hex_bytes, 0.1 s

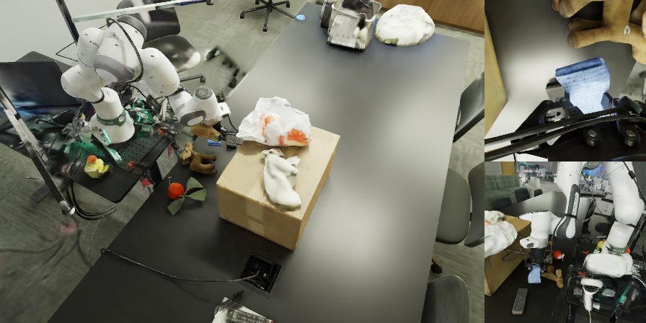R -125 1218 1112, 7 97 21, -93 -1 37, 51. Camera 1341, 0 79 62, 100 0 0

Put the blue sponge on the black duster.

7807E1840800800800DE5
